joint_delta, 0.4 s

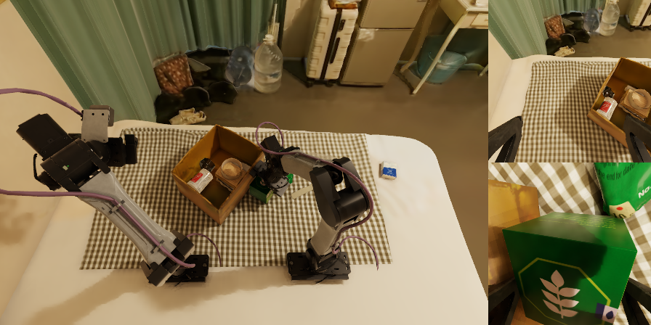R joints 24 95 54 -35 -9 61, 288 -72 66, 16 24 -96, -55 -78 -29, 88. L joints 50 66 106 -87 36 37, 208 319 441, 81 3 -59, 0 -100 -6, 90. Camera -195 -4 935, 56 1 -83, -1 -100 -2

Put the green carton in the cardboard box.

R508501516439530507501
